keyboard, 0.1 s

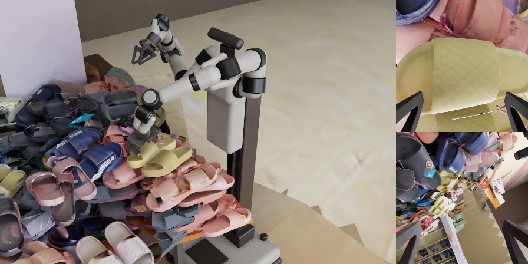R -251 815 1706, -57 60 -56, 40 -39 -83, 89. L -208 1034 1416, -1 91 41, 62 -31 72, 89. Base. Camera 1382, 0 56 83, 100 0 0

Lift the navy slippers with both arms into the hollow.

L> a5 r14 s6 k1 e1 j2
